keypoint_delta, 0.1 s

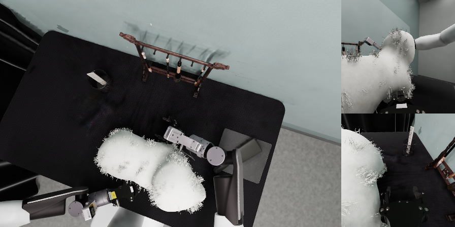R -33 817 -2, -76 54 37, 42 -2 91, 65. L -110 819 -226, 95 -6 30, 30 -1 -95, 0. Camera 972, 0 100 7, 100 0 0

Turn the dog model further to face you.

R497492496495496491497499500 L497487509499500501496500509
